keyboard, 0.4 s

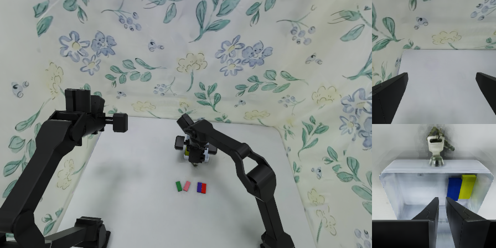R 64 753 458, 5 96 27, -99 1 14, 8. L -271 510 436, 6 65 75, 100 -1 -7, 86. Camera 803, 2 78 63, 100 -2 0

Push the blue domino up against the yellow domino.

R> d1 r14 s5 z41
